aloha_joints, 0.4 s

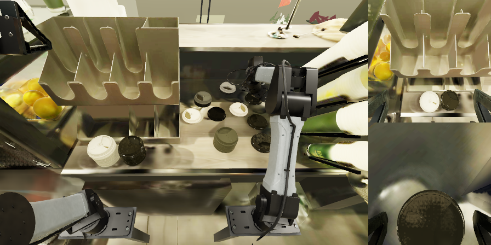R joints -8 139 111 -28 25 32, 573 -406 40, 44 -49 -75, -75 -66 -1, 98. L joints 28 69 121 -93 21 17, 207 289 439, 79 0 -61, 1 -100 0, 98. Camera -74 -3 548, 66 -2 -75, -1 -100 1
[0.486, 1.200, 2.107, -1.620, 0.375, 0.304, 1.00, -0.147, 2.420, 1.933, -0.488, 0.434, 0.565, 1.00]

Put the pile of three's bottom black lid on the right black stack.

[0.486, 1.200, 2.107, -1.620, 0.375, 0.304, 1.00, -0.147, 2.419, 1.916, -0.479, 0.450, 0.577, 1.00]
